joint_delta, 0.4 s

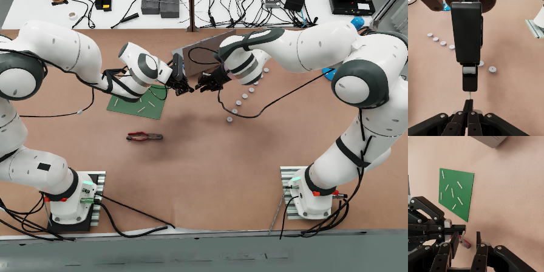R joints 25 14 20 -127 79 152 -26, 415 -38 180, 0 70 -71, -1 -71 -70, 31. L joints -10 23 -38 -123 -66 162 107, 417 3 165, -1 -71 -71, -100 1 1, 2. Camera -222 -25 1076, 40 -3 -91, -3 -100 2

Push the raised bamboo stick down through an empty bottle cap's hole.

R501500501501501502500501 L496503500504503503495498
